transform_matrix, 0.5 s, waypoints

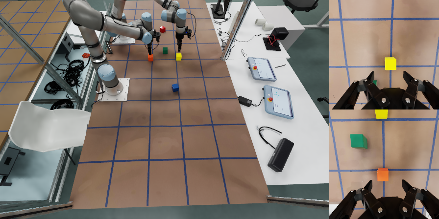R 307 -13 110, 0 0 -100, 0 -100 0, 88. L 575 19 111, 0 0 -100, 0 -100 0, 88. Camera 427 -1143 1013, 0 49 -87, 100 -2 -1
right matrix: 1.000 0.003 -0.005 0.307 0.003 -1.000 -0.001 -0.013 -0.005 0.001 -1.000 0.110; gripper: 0.088
left matrix: 1.000 0.003 0.000 0.575 0.003 -1.000 -0.005 0.019 0.000 0.005 -1.000 0.111; gripper: 0.088

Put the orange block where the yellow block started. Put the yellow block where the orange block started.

right matrix: 1.000 0.003 -0.005 0.304 0.003 -1.000 -0.002 0.003 -0.005 0.002 -1.000 0.035
left matrix: 1.000 0.003 -0.003 0.578 0.003 -1.000 -0.005 0.003 -0.003 0.005 -1.000 0.035
